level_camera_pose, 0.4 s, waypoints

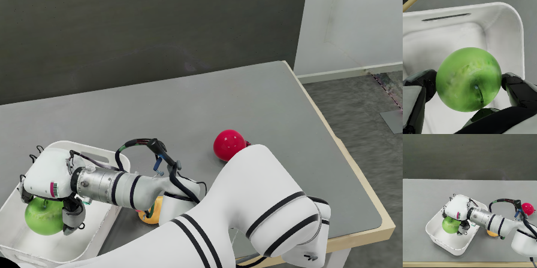R -297 753 522, -34 93 10, -83 -35 44, 77, tips 26 19 156, 24 123 165, 3 66 88, -17 69 82, -36 70 77. Camera 849, 0 72 70, 100 0 0
R426688380466593510417465544077t500500500i500500500m500500500r500500500l500500500

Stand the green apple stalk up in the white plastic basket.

R424696380465593510417464544034i500501500
